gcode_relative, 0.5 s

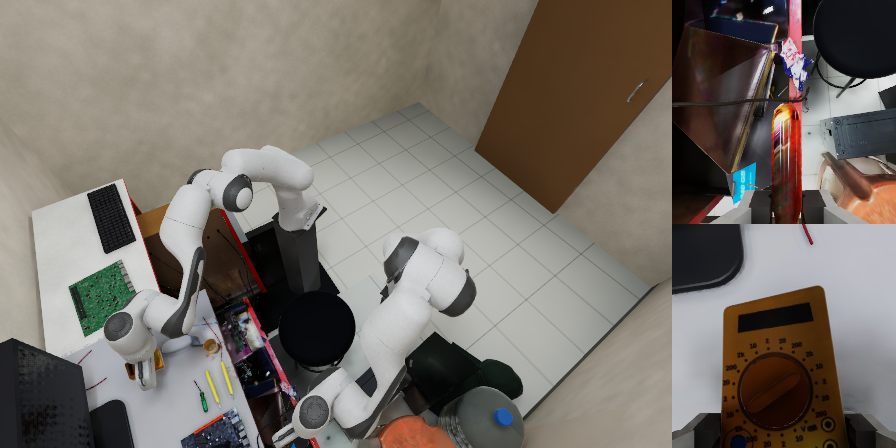R 764 -189 308, 12 -7 -99, -50 -87 0, 62. L 592 299 257, 8 -12 -99, -93 34 -12, 16. Camera 624 441 1429, -46 -36 -81, -62 78 0

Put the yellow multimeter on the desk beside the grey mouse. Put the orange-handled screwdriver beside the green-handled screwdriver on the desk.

T1 G91 G1 X14.6 Y-15.0 Z-52.6 A-0.1 B-0.1 C0.0 S21.6
T2 G91 G1 X0.0 Y0.0 Z0.0 A0.0 B0.0 C0.0 S0.0
